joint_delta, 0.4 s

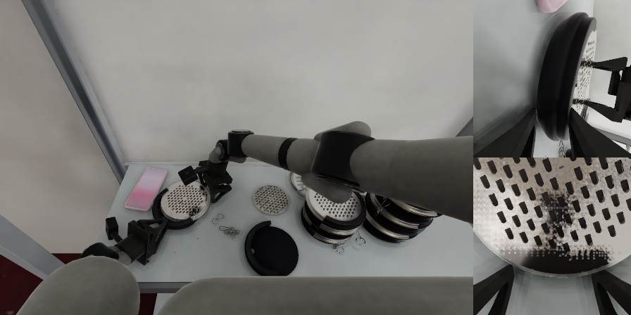R joints -45 -17 -61 -31 -24 2 -63, 510 132 15, -16 24 -96, 86 50 -2, 69. L joints 43 35 25 -120 113 40 7, 389 252 21, 79 -45 -42, 37 -20 91, 28. Torso joints 709. Base. Camera 65 63 618, 71 -2 -71, -1 -100 2

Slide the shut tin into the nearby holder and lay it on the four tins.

R493506465473536526507501 L500500500500500500500472 B500500500
